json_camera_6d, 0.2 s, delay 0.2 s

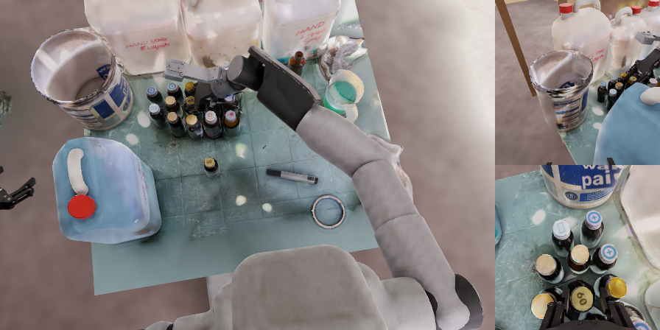R -153 -179 1055, -58 10 80, 15 -96 23, 40. L -497 27 814, 28 -60 75, 94 35 -6, 70. Camera 1099, 0 -24 -97
{"right": {"position": [-0.153, -0.179, 1.055], "rotation": [-0.796, -0.260, -0.546, 0.154, -0.960, 0.233], "gripper": 0.040}, "left": {"position": [-0.497, 0.027, 0.814], "rotation": [0.220, -0.717, -0.661, 0.936, 0.347, -0.064], "gripper": 0.070}}

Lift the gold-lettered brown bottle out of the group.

{"right": {"position": [-0.154, -0.177, 1.056], "rotation": [-0.796, -0.258, -0.547, 0.151, -0.961, 0.233], "gripper": 0.000}, "left": {"position": [-0.497, 0.027, 0.814], "rotation": [0.220, -0.717, -0.661, 0.936, 0.347, -0.064], "gripper": 0.070}}
